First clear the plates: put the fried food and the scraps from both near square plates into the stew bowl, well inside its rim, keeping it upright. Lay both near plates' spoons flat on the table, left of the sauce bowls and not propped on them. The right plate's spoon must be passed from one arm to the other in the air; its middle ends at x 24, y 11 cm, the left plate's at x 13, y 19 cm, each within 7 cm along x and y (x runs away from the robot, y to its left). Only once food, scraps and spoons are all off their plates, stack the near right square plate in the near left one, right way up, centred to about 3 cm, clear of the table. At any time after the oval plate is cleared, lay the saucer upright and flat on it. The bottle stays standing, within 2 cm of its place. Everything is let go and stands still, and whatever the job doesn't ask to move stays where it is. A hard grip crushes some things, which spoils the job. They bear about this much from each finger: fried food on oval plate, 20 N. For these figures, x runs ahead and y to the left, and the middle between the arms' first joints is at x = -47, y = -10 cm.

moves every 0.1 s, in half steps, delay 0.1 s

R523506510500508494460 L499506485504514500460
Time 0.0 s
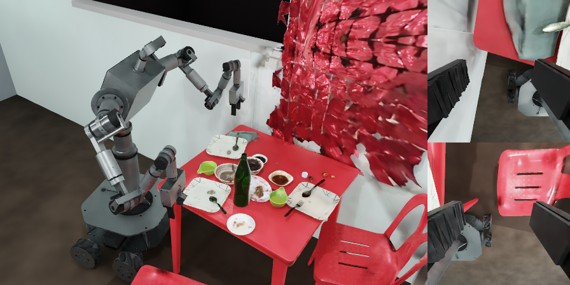C534 R456784539503600499464501407072e415767542 L533784750500600502463502407072e504767773

R547510517500518487460 L501510470507526502460
R582516535500532478486 L500518449515546505486
R610522548502544471500 L500522432522564507500
R619526554501546470500e517522573 L504524430520570507500e537464480
R621528555501548470500e513520574 L505524434518572508500e539462483
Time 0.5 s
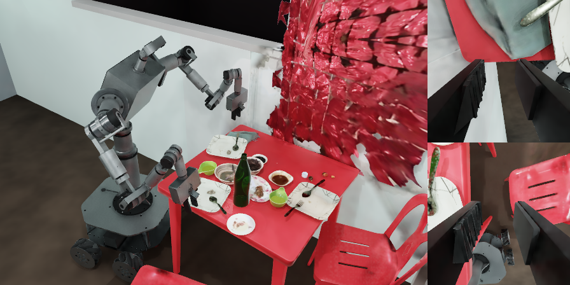C534 R476788547521598496440510421034e418771554 L532788737499599515427510432033e508764769

R617530554502550471500 L507524444518574508500
R614532553503550473500 L510522447514574510500
R585528538502538482500 L509524452512572510500
R555524526500526489500 L510524458510570509500
R526512514500514494500 L506518472508552505500
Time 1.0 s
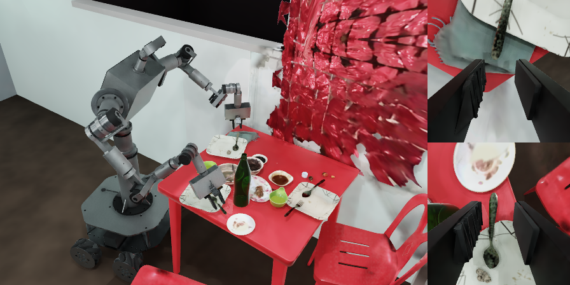C534 R505797560540590484416529455034e421775574 L533796721507596528400505507033e515756762

R506502500 L506514483506532504500
L505506492503514501500
R500500496 L503500497
R500498496
R501498497
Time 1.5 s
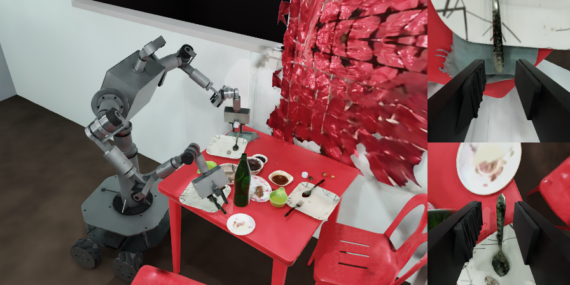C534 R506797561540590483415529455034e421775576 L534798719509595530402502522033e516755761

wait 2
R505514496 L502514506500498500500
R511528494 L504528509498494501500
R512538493500498500500 L505536513500492500500
R512544493 L506542515500492500500
R507534495 L502534510
R503524497 L500522506
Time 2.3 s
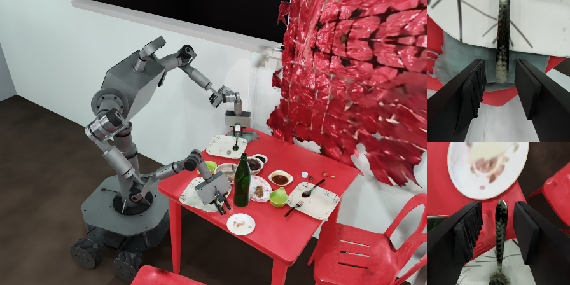C534 R509806559541590483416529454034e419776576 L535807721507595529401502516033e515757764

R502512499 L501510504
hold
hold
hold
R500500500498500501467 L500500500500500500467
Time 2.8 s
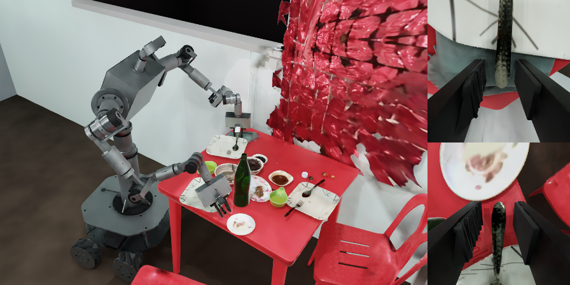C534 R509808559541590483416529454034e418776576 L535808721507595529401503516033e514757765

R500500500500500500467 L500500500500500500467
R502500499500500500490 L500500500500500500490
R499500498498500501490 L500500500500500500490
R500500500500500500490 L500500500500500500490
R496478501 L499478496
R491454504 L498456494
R495450526506500493490 L516458485500498500490
